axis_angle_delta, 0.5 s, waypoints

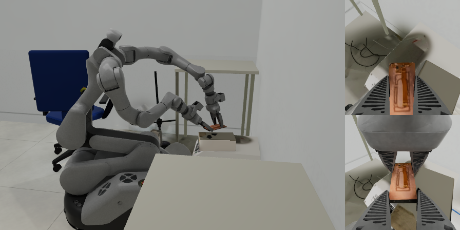R 548 255 466, 67 36 -65, 47 -88 0, 72. L 625 296 475, 30 16 -94, 47 -88 0, 64. Base. Camera 233 -1596 1238, 4 94 -34, 100 -4 0

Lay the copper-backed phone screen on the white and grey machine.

right position: 0.0 0.0 -0.2; rotation: -0.90 0.35 -0.27 0.3; gripper: 6.2
left position: 0.1 0.0 0.0; rotation: 0.10 -0.01 -0.99 0.6; gripper: 8.8
base: 0.0 0.0 0.0
